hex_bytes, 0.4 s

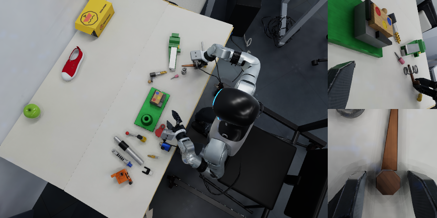R 176 1145 538, -50 86 -6, -13 -1 99, 36. L 34 1049 215, -41 31 86, 27 -86 44, 80. Camera 1159, 0 97 24, 100 0 0

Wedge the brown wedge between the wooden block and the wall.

7FF7FF80580480B7FBFFF800800800800800800000
